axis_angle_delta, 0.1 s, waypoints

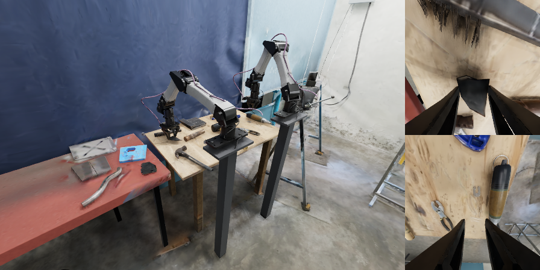R 329 -346 120, -1 0 -100, 5 -100 0, 33. L 470 274 32, -5 0 -100, 11 -99 0, 47. Camera -487 746 646, 69 -52 -50, -60 -80 0

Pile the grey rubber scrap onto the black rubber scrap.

right position: 0.0 -0.1 0.0; rotation: -0.15 0.62 0.77 0.7; gripper: 3.5
left position: 1.0 -0.1 1.1; rotation: 0.14 -0.96 -0.22 1.9; gripper: 0.2
